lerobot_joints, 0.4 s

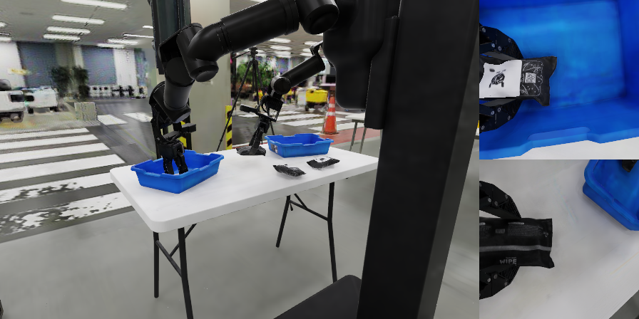R joints -82 -12 115 -63 -85 37 6, 527 1 62, 20 32 -93, 85 -52 0, 69. L joints -56 55 -83 -68 17 24 -51, 462 397 19, 6 -16 -98, -94 -35 0, 56. Camera -535 808 403, 79 -55 -27, -57 -82 0
{"right_j1.pos": -81.7, "right_j2.pos": -12.4, "right_j3.pos": 115.1, "right_j4.pos": -63.4, "right_j5.pos": -84.7, "right_j6.pos": 37.2, "right_j7.pos": 6.2, "right_grip.pos": 66, "left_j1.pos": -56.0, "left_j2.pos": 55.3, "left_j3.pos": -83.0, "left_j4.pos": -68.3, "left_j5.pos": 17.1, "left_j6.pos": 24.0, "left_j7.pos": -50.6, "left_grip.pos": 54}

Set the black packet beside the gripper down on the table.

{"right_j1.pos": -81.8, "right_j2.pos": -12.3, "right_j3.pos": 114.9, "right_j4.pos": -63.3, "right_j5.pos": -84.7, "right_j6.pos": 37.3, "right_j7.pos": 6.3, "right_grip.pos": 27, "left_j1.pos": -59.9, "left_j2.pos": 61.5, "left_j3.pos": -82.4, "left_j4.pos": -79.2, "left_j5.pos": 17.2, "left_j6.pos": 30.1, "left_j7.pos": -53.8, "left_grip.pos": 15}
